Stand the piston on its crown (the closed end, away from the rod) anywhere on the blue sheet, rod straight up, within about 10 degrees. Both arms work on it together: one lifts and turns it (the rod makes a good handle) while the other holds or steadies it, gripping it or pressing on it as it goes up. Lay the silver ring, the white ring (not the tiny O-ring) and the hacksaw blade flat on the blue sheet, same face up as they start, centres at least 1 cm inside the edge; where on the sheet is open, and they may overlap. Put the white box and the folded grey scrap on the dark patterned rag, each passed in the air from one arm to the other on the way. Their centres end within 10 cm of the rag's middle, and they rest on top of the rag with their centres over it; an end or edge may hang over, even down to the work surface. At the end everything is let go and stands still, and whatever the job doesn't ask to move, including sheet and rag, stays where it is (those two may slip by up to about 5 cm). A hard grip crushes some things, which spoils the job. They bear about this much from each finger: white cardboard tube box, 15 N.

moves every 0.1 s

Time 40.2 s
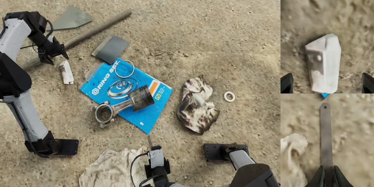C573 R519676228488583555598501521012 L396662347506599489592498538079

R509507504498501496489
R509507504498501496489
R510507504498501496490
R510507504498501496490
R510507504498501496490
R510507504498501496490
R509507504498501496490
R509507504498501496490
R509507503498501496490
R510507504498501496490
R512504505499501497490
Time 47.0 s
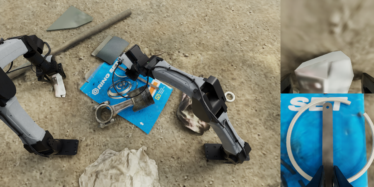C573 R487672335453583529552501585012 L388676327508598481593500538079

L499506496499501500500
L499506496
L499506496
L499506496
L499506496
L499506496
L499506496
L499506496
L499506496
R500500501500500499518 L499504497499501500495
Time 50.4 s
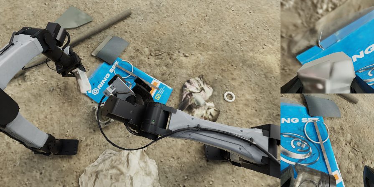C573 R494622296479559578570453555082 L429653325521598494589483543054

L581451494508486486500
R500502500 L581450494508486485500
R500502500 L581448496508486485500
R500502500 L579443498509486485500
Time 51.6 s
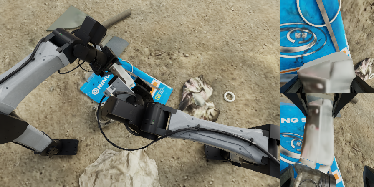C573 R494622296479559578570453554082 L477633321541590513572459556054

L505482501503499497500
L505483501503499497500
L503488499502500498500
L501492498
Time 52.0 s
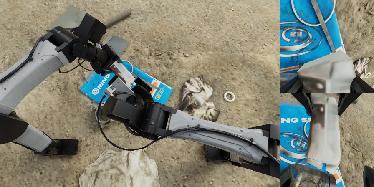C573 R494622296479559578570453554082 L479630322543589515571457556054

L500493498
L500493499
L499494499
L499495499
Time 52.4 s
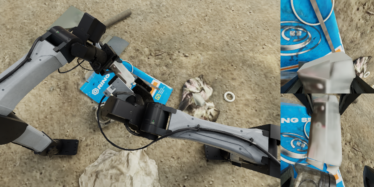C573 R494622296479559578570453554082 L479629321543589515571456556054

L500498499
hold
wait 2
R498505504
R496509508
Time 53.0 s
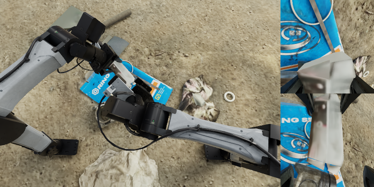C573 R494622296478559578570454555082 L478628321544589516570456555054

R493517516
R491525522
R494531526500500497500
R496531526499500496500
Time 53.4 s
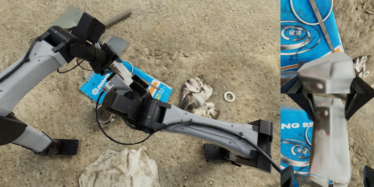C573 R491626301477558578571455555082 L479628321544589516570456555054

R497523519499500496500
R497517514499499497500
R497510510
R498506508
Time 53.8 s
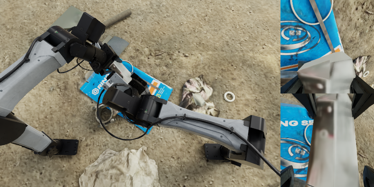C573 R490631304477559577569454556082 L479628321544589516570456555054

R500506507500501499495
R500506507500501500495
R500505506500501500495
R500503503500501500495
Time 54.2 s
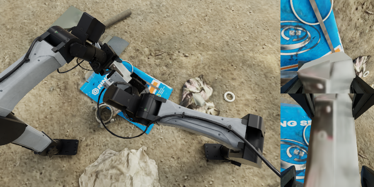C573 R490632306478559577569454555076 L479628321544589516570456555054

R500502501500500499495
R499500500500500500495
R500499500500500500495
R500498500500500500495
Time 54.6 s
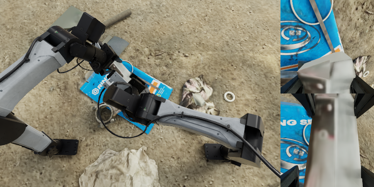C573 R490632306478560577569453556069 L478628321544589516571456555054

R500498500500500500495
R500498500500500500495
R499498500500500500495
R499498499500500500495
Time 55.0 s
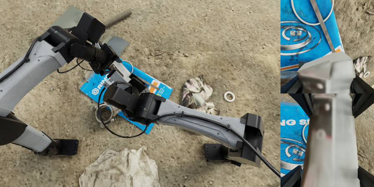C573 R490632306479560577569453555062 L478628321543589516571456555054

R499498499500500501495
R498499498501500501495
R498499498
R498499499
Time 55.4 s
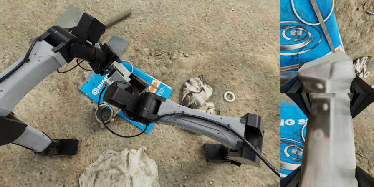C573 R491632307479560577569453555058 L478628321543589516571456555054

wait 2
R499499500500500501495
R499499500500500501495
R500499500500500500495
R500500500500500500508
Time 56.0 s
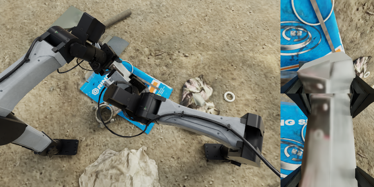C573 R491632307479560577569453555057 L478628321543589516571456555054

hold
hold
hold
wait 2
L500501501500500500532
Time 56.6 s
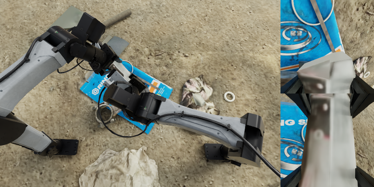C573 R490632307479559578569453555057 L478628321543589516571456555061

L500501501500500500532
L499501499500500500516
L499501499
L499502499
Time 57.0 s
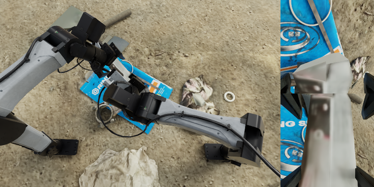C573 R490632307478559578570453555057 L479628322543589517570455555085

L498502498
L498502498
L499501499
L497495499
L495490498
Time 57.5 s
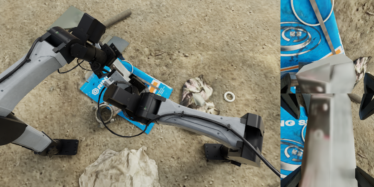C573 R490632307479559578569453555057 L478629321543589516571456555085

R503497496500501501500 L492481495501501500500
R505494491 L489472492502503500500
R521491482497507508500 L491471490509511499500
R536488474495513514500 L493474488516519498500
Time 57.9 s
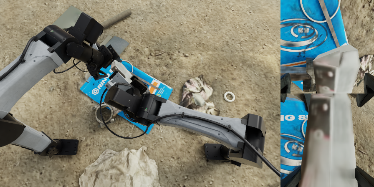C573 R492634305480561577569453555057 L476627318541590513573459555085

R556485470492522524500 L496491479521529500500
R567481472491529532500 L498510471523537504500
R574487475489535534500 L500522467524542507495
R575496475487538534500 L502525465526545509495
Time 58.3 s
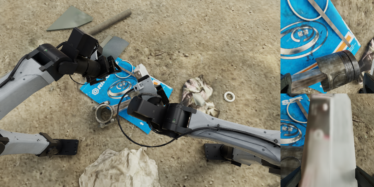C573 R513633295486566574588473540057 L475629311546587519584450521083

R574505476486541532500 L501524467528545508495
R574510475485542530500 L500522468529545508495
R573513477485545527500 L500523468530545509495
R574515478485547524500 L500523468531544509495
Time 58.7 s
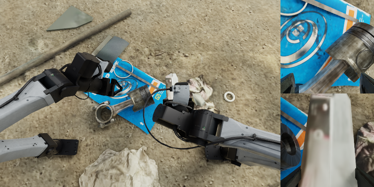C573 R541637285501577564600499499057 L476639298552583520583457463075

R572519478486549520500 L500524469532544509495
R571522476486550516500 L499524470532543509495
R569525476487550512500 L500524472531541509495
R568528475488550508500 L500524473531539509495
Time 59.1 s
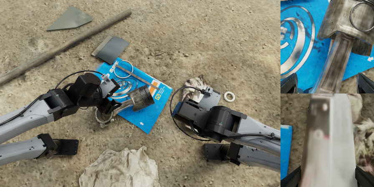C573 R562643279519585548590504457057 L476648289556580521563475426069

R557530479490543505500 L499518479526532507495
R545531482492536504500 L498512485520525506500
R528530488496523503500 L499504494514515504500
R516529492498513503500 L500499498509509502500
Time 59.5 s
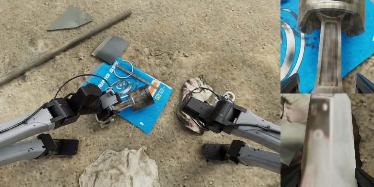C573 R578654273534590528566498425057 L476654283558579521540495409064

R509527497500507502500 L500497500506504501500
R508526498500504501500 L500496500504503501500
R508522498 L500496500504502501500
R509518497 L501496500503502500500
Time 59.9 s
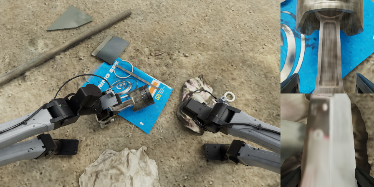C573 R579661273532591527563501423057 L476654283558579522538498407064

R508511497 L500497500
R507507498
R505504498
R505504498
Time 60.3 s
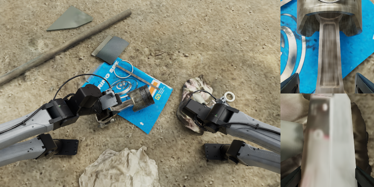C573 R579662273533591527563500423057 L476653283558578523537500407064

R505504498
R505504498
R505503499
R503502500
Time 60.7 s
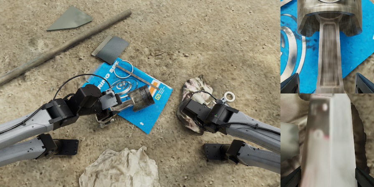C573 R580663273534591526563499422057 L476653283558578523537500407064

hold
hold
hold
R500499500500500500514
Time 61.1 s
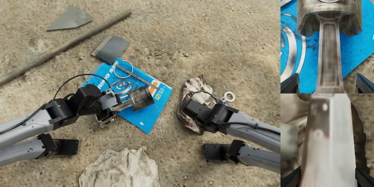C573 R580663273534591526562499422060 L476653283558578523537500407064

R500499500500500500514
R500499500500500500508
hold
hold
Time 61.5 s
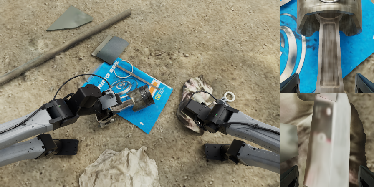C573 R581663273534591526562499422071 L476653283558578523537500407064

hold
R498495499
R497490499
R493478497
R487467497502500502500
R488459502504501503500
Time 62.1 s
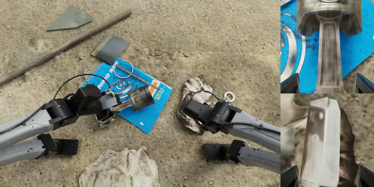C573 R582659271537590523562495421071 L476653283558578523537500407064

R493458506505501503500
R513468517506502500500
R530477528508504497500
R548491537508504492506
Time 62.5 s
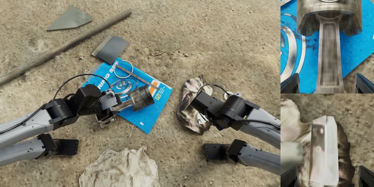C573 R587649276538589525555500416072 L476653283558578523537500407064

R556500542508502489506
R563513539506500486500
R565519535504498483500
R561524530501497483500
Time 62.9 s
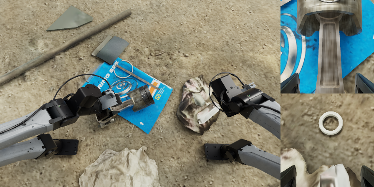C573 R606654291546583532546509411076 L476653283558578523537500407064

R557527526498497483500
R544525516495497485500
R532520507493496487500
R518510502494496491500
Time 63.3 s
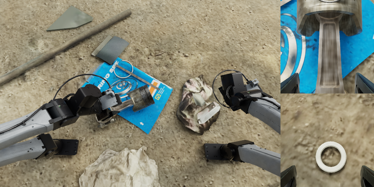C573 R618662298554577532545506411076 L476653283558578523537500407064

R510504499495497494500
R505501499497497495500
R503501499498498496500
R503501499498499497500
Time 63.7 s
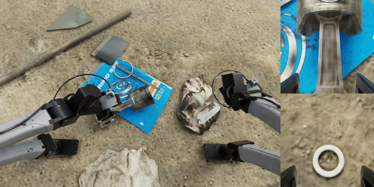C573 R620663298556577532547502412076 L476653283558578523537500407064

R503500499498499497500
R502500499
hold
hold
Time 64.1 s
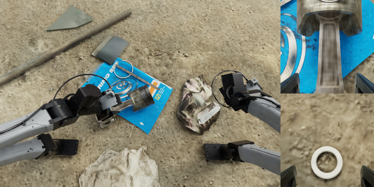C573 R621663298557576531548500412076 L476653283558578523537500407064

hold
hold
hold
R501507501 L503504501500500501500
R503513503 L505507502500500502500
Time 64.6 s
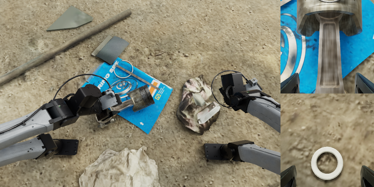C573 R621664298558575531548500412076 L476653283558578523537500407064

R506524505 L511516503499500504500
R509532505 L515525505498500506500
R507532501 L517526507498499507500
R505528498496499502500 L519520510499499505500
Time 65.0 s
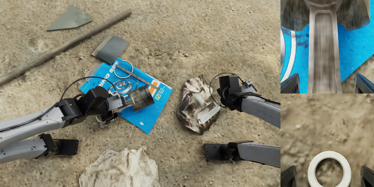C573 R623672300559575532547500412076 L478661282553582519535498406064

R501519498497498503500 L520511512
R498513498497498504500 L518508512
R496508499498498504500 L513506509
R496507499498499504500 L512503509
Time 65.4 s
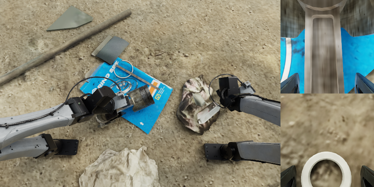C573 R624676299559575530548498412076 L482666283552583518535498406064

R496507499498499504500 L510500508
R496507499498499504500 L509499507
R496507499498499504500 L509498507
R496507499498499504500 L509498507
R496507499498499504500 L508498507
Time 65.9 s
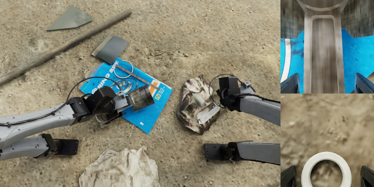C573 R624676300559575530547499412076 L482666284552583518535499406064

R496507499498499504500 L508498507
R496507499498499504500 L506498505
R496507499498499504500 L504499503
R496507499498499504500 L502499502
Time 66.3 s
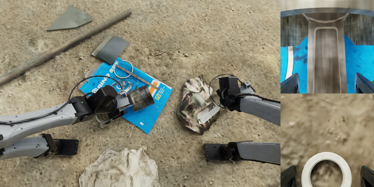C573 R625676300559575531547499412076 L484666285552583520536500407064

R496507499498499504500
R496506498498499503500
R496506498498499503500
R496506498498499503500
R496506498498499503464 L500501500500500500460
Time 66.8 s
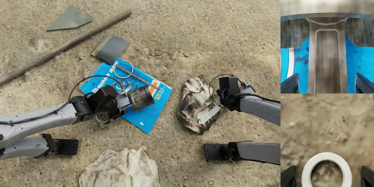C573 R625676300559575531547499412076 L484665285552583520536500407064

R496506498498499503464 L500501500500500500460
R497506497497499503484 L499501500500500500473
R497506497497499503487 L499500500501500500483
R497506497497499503487 L499500500501500500483
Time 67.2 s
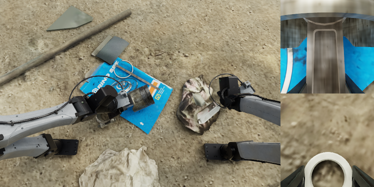C573 R624676300558575531548500412054 L484665285552583519536499407034

R497505497497499503487 L499500500500500500483
R497501498498499502490 L500499501500500502490
R497496499499499501490 L501498501499500504490
R491482498 L505492502499500505490
R486467498501498501490 L508486503499500504490
R470453504505492502490 L508483503499500503490
